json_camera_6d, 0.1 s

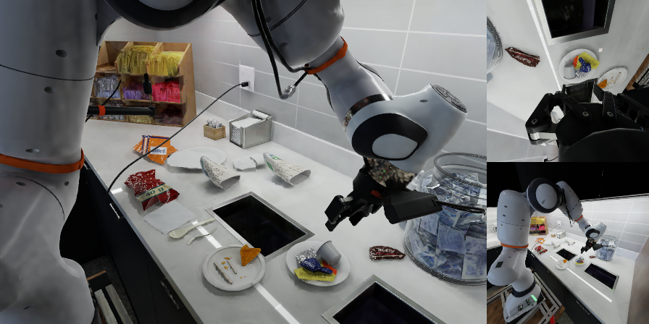R 221 141 715, -29 71 64, -88 7 -47, 70. Camera 574, 0 -90 -44
{"arm": {"position": [0.221, 0.141, 0.715], "rotation": [0.374, 0.701, -0.608, -0.882, 0.066, -0.466], "gripper": 0.070}}

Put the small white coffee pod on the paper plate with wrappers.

{"arm": {"position": [0.224, 0.142, 0.717], "rotation": [0.376, 0.707, -0.600, -0.880, 0.069, -0.470], "gripper": 0.070}}
